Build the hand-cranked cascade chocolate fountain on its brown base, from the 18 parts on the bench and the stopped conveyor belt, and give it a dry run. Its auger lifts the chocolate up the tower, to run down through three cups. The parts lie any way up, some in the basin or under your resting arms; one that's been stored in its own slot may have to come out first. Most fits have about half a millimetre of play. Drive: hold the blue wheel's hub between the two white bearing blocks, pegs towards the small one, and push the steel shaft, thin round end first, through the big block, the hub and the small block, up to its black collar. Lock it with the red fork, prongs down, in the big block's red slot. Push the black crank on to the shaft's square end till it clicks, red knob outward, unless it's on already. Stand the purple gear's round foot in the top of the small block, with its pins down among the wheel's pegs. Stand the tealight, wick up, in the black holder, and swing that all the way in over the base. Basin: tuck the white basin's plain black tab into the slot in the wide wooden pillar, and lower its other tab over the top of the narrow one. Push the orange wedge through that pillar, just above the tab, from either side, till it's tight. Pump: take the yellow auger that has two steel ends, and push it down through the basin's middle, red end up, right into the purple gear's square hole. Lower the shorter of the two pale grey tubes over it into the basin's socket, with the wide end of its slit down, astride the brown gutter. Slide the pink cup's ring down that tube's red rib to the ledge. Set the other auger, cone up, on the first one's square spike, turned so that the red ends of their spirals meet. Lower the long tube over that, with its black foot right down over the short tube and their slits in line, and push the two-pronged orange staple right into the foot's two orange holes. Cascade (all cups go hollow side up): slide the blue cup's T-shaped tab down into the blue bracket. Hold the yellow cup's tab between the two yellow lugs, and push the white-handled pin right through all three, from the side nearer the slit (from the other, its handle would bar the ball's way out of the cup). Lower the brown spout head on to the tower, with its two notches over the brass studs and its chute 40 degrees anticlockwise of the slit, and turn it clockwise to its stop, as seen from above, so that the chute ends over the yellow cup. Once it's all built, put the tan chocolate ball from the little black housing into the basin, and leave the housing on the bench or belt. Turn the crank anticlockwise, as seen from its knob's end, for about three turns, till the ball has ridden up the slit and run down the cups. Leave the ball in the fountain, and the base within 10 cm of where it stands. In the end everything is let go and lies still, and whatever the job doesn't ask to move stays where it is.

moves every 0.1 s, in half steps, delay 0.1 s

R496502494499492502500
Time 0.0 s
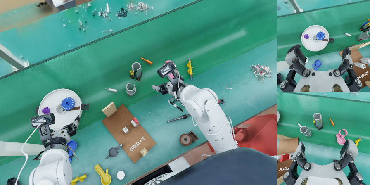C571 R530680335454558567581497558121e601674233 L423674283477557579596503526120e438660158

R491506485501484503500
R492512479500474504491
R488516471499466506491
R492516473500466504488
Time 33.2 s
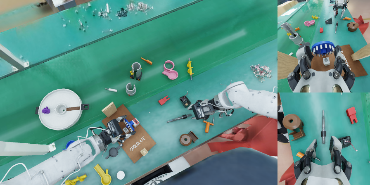C571 R570714297436575483472498596042e646612262 L494700282581527553551512415073e413617215

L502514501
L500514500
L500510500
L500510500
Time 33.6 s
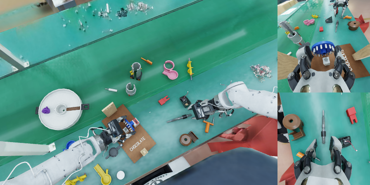C571 R570714297436575483472498596042e646612262 L494702282581527553552512415073e414619215

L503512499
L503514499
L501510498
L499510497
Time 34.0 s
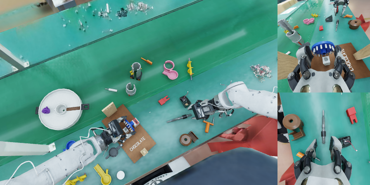C571 R570714297436575483472498596042e646612262 L494705282581527553552512415073e415620216

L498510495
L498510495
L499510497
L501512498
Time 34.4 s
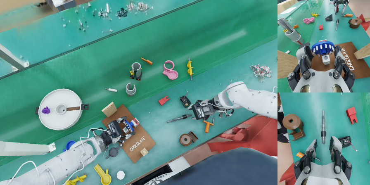C571 R570714297436575483472498596042e646612262 L493706282581527553552512415073e416621216

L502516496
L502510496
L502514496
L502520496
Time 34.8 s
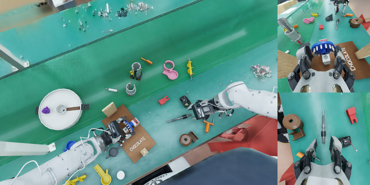C571 R570714297436575483472498596042e646612262 L493707282581525553552512415073e416623216

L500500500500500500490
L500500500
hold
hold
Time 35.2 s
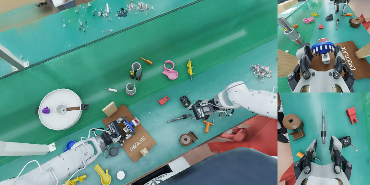C571 R570714297436575483472498596042e646612262 L493708282581526553552512415073e417623216

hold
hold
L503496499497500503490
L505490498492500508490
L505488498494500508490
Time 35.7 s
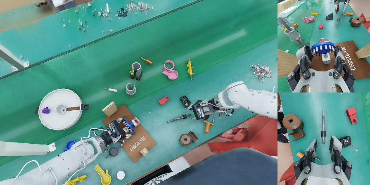C571 R570714297436575483472498596042e646612262 L494708283580528553552512415073e416622216

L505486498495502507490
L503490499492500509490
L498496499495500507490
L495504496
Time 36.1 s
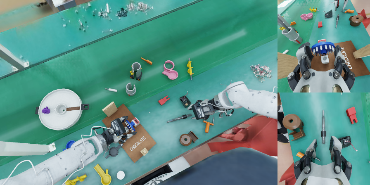C571 R570714297436575483472498596042e646612262 L495706282579535551551511414073e415618217

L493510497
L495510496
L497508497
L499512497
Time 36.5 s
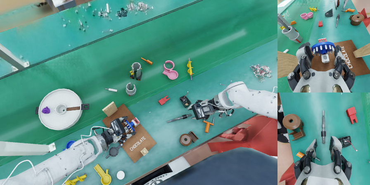C571 R570714297436575483472498596042e646612262 L494707282578535551551511415073e415618217

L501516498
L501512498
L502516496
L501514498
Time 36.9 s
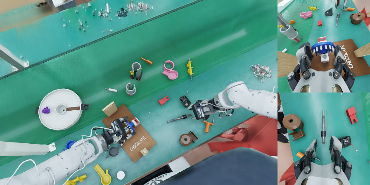C571 R570714297436575483472498596042e646612262 L494709282578535551551511415073e416620217

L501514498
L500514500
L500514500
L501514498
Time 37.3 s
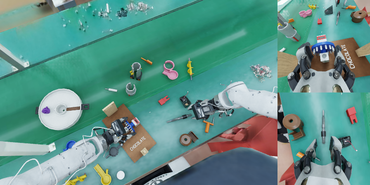C571 R570714297436575483472498596042e646612262 L494712282578535551551511415073e417621218

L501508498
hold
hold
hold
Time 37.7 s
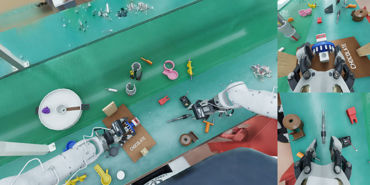C571 R570714297436575483472498596042e647613260 L494713282578535551551511415073e417622218

R503490499506500501500
R507482499512500503500
R504470502520500509500
R508466501527500509500
R506482496528500512500e514498441
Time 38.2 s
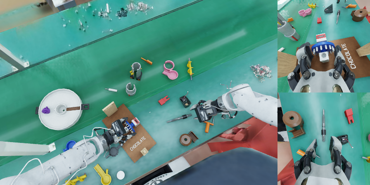C571 R573710296435575492471485595042e650618248 L494713282578535551551511415073e417622218

R502500494526498511500e509482469
R501516487512496503500
R493514491
R491512496
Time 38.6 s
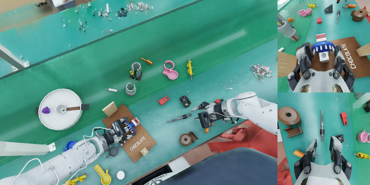C571 R573711296431572500472473592042e652618242 L494713282578535551551511415073e417622218

R491512501
R491512501
R491510501
R493506501
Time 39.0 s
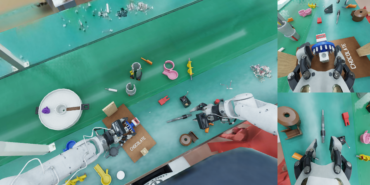C571 R571713295431572500472473592042e651617244 L494713282578535551551511415073e417622218

R497502501
R497498501
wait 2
R489510500
R483520499
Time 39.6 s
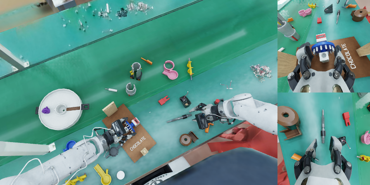C571 R570714296431572500472473592042e651617246 L494713282578535551551511415073e417622218

R486524496
R492514499
R494512499
R491512501
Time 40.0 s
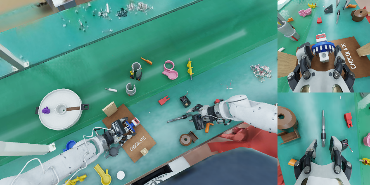C571 R568718295431572500472473592042e649616253 L494713282578535551551511415073e417622218

R492514499
R494514499
R494512499
R494512499
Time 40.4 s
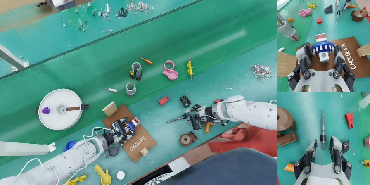C571 R566720295431572501472472592042e647613260 L494713282578535551551511415073e417622218

R496508498
R502506494498498499460
R502504494499500502460
R503502499500500500472
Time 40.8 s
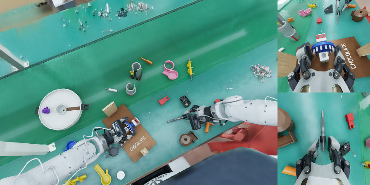C571 R565721296430572500472472592024e644610266 L494713282578535551551511415073e417622218

R503502499499500497482
R503502499501500498482
R501502498500500500482
hold
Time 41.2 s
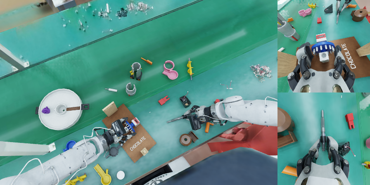C571 R565721296430572501472472592019e644610266 L494713282578535551551511415073e417622218

hold
hold
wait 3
R503480499
R503456499
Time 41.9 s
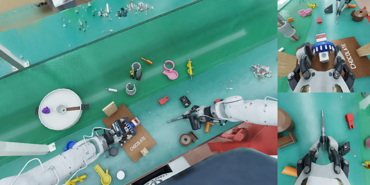C571 R566721294431573499470474592019e645610265 L494713282578535551551511415073e417622218

R458434528507498509490
R428430537511486511490
R421454527509478510490
R424476524507478509490
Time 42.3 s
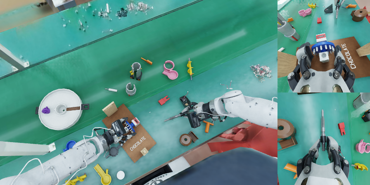C571 R555709298427568497467468589019e645612262 L494713282578535551551511415073e417622218

R436494518507478505490
R465502505504486502490e455482555
R461500505501486503490e464500539
R443496517504484506490
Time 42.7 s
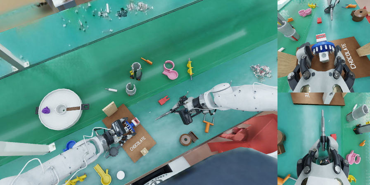C571 R546708301426566491458465584019e634603280 L494713282578535551551511415073e417622218

R424490524507480509490
R456496512504488506490
R460498511505490504490
R456500512504488506490
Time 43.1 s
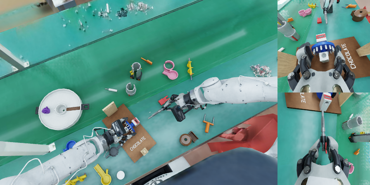C571 R536708304424564485452460578019e624603289 L494713282578535551551511415073e417622218

R449496513504488506490
R460498511503490503490
R468496508503492503490
R480496507501496503490
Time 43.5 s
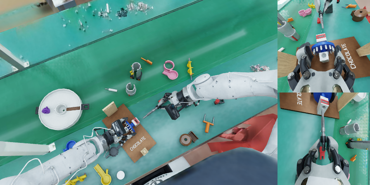C571 R527708307424562481447457573019e616604294 L494713282578535551551511415073e417622218

R486502503501496503490
R486506503
R486508503
R487508501501498503490
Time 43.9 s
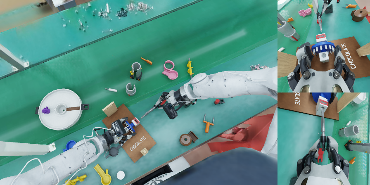C571 R525709307424561480446457572019e614605295 L494713282578535551551511415073e417622218

R487506501
R487506501501498503490
R488504502
R493500501
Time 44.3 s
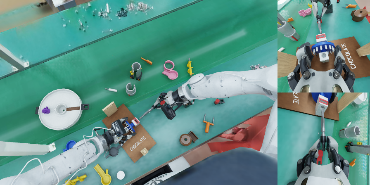C571 R523711307423561479445456571019e611606296 L494713282578535551551511415073e417622218

R495496502
R495496502
R495496502
R495496502
R495494502
R496494500
R496494500
R496496500
R495496502
R497496503
R497494503
R497496503
R496496500
R496496500
R496496500
R496494500
R496494500
R497496501
R497496503
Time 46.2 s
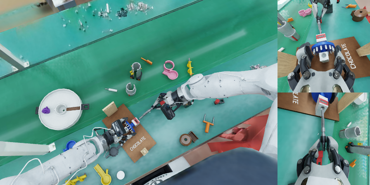C571 R523711307423560479445455571019e611607296 L494713282578535551551511415073e417622218

R497496503
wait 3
R496498498501500498490
R494496493504500495490
R489496489
R490498487
R491502490
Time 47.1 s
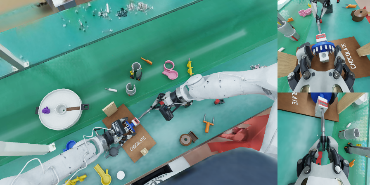C571 R521710306424562480445455570019e611606296 L494713282578535551551511415073e417622218

R489500489
R488500488
R488500486
R488500486
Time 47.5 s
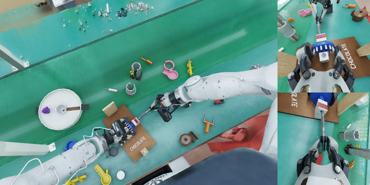C571 R519710304424562481445455570019e610606297 L494713282578535551551511415073e417622218

R488502486
R489502489
R490502487
R488500486
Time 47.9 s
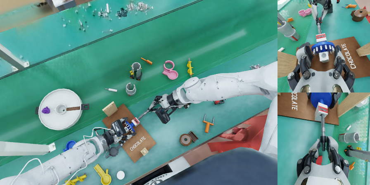C571 R517710303424562480445455570019e609606297 L494713282578535551551511415073e417622218

R490500487
R489500489
R491502490
R490502487
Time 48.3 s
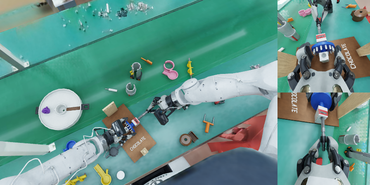C571 R515710301424562480445455570019e608606297 L494713282578535551551511415073e417622218

R488500488
R489500491
R489500491
R488498488
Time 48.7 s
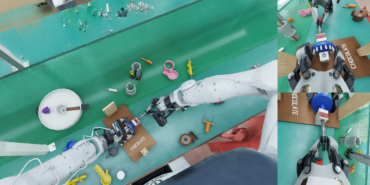C571 R513711299425563480444455570019e607607298 L494713282578535551551511415073e417622218

R488498488
R488498488
R488500488
R488500488e503510499
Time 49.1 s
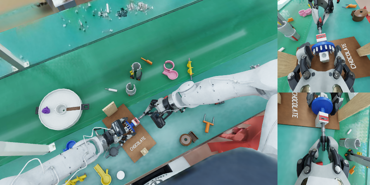C571 R512711298425563480444455570019e606607298 L494713282578535551551511415073e417622218

R489500491e503508499
R489498491
R489498491
R488498488
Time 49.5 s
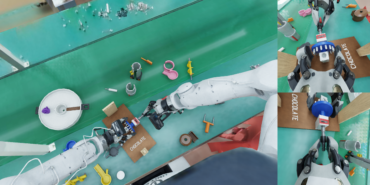C571 R510711296425563480444455570019e606608298 L494713282578535551551511415073e417622218

R491500492
R492498494
R494498498
R495498496
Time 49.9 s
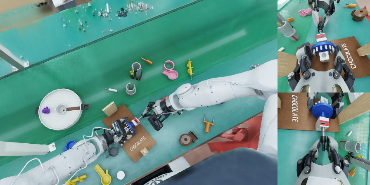C571 R509711295425563481444455570019e605608298 L494713282578536551551511415073e417622218

R495498496
R495498496
R500500500
hold
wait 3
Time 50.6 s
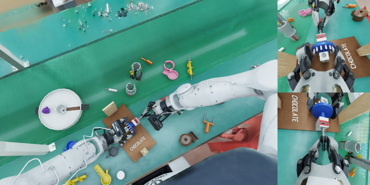C571 R509711295425563480445455570019e605608298 L494713282578535551551511415073e417622218

R495498496501502498490 L500500500500500500516
R492496492 L500500500500500500516
R491496490 L500500500500500500513
R491498492
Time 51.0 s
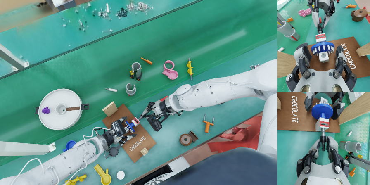C571 R508711295425563481445455571019e605608298 L494713282578535551551511415086e417622218

R489498489
R488498488
R488498488
R486498487
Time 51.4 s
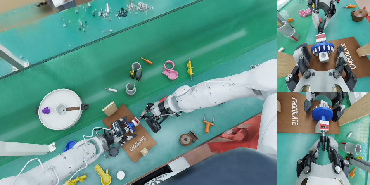C571 R507711293425563481445455570019e604608299 L494713282578535551551511415087e417622218

R488498488
R488500488
R488500488
R488500488
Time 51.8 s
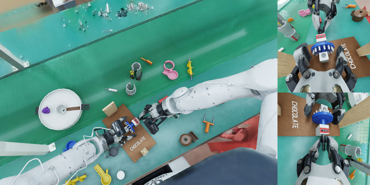C571 R504711291425563481445455570019e603609299 L494713282578535551551511415087e417622218

R492500492
R497498497
R497498497
R497498497
R497500497
R497500497
R497498497
R497498497
R497498497498500499516
R497498497498500499516
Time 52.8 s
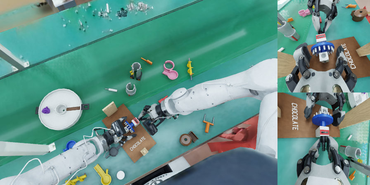C571 R503711291425563481445456571020e602609299 L494713282578535551551511415087e417622218

R497500497500500500513
hold
hold
R502502496
